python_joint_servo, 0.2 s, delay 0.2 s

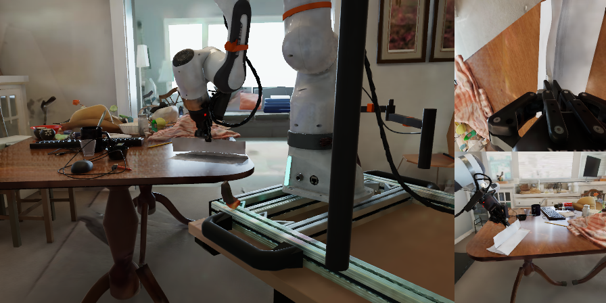R joints 27 11 -21 -146 -84 152 49, 480 -15 83, 36 -49 -79, -46 65 -61, 9. Camera -608 711 309, 79 -58 -21, -60 -80 0
arm.servo_j([0.470, 0.188, -0.364, -2.542, -1.465, 2.652, 0.859])
arm.gripper.move(0.009)

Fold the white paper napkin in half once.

arm.servo_j([0.597, 0.316, -0.275, -2.508, -1.484, 2.468, 1.102])
arm.gripper.move(0.000)
